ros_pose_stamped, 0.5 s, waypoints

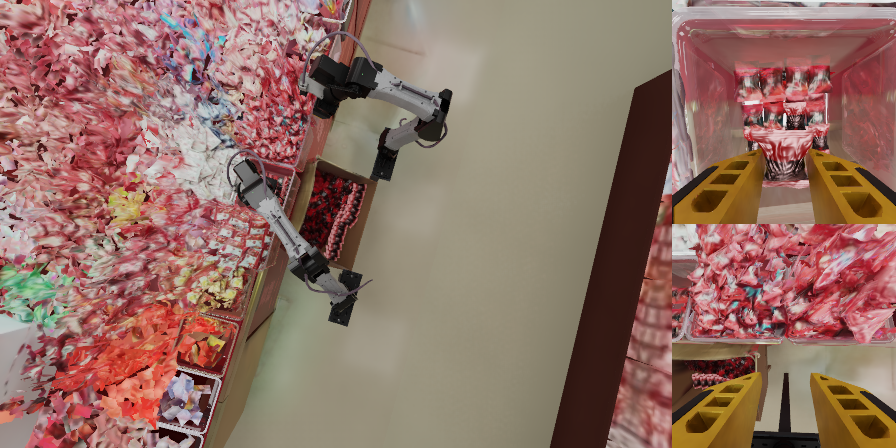R 276 -302 260, 49 2 -87, 3 -100 0, 40. L 388 7 140, 20 -11 -97, -2 -99 11, 32. Camera 95 114 1182, 2 -7 -100, -96 -29 0
right_pose: {position: {x: 0.2764, y: -0.3024, z: 0.2603}, orientation: {x: -0.967, y: -0.012, z: -0.253, w: 0.005}}
right_gripper: {position: 0.0399}
left_pose: {position: {x: 0.3883, y: 0.0068, z: 0.1395}, orientation: {x: 0.993, y: -0.004, z: 0.101, w: 0.057}}
left_gripper: {position: 0.0318}

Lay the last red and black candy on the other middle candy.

right_pose: {position: {x: 0.2766, y: -0.3022, z: 0.2604}, orientation: {x: -0.967, y: -0.013, z: -0.253, w: 0.005}}
right_gripper: {position: 0.0395}
left_pose: {position: {x: 0.3846, y: 0.0109, z: 0.0678}, orientation: {x: 0.999, y: -0.010, z: 0.027, w: 0.018}}
left_gripper: {position: 0.0293}
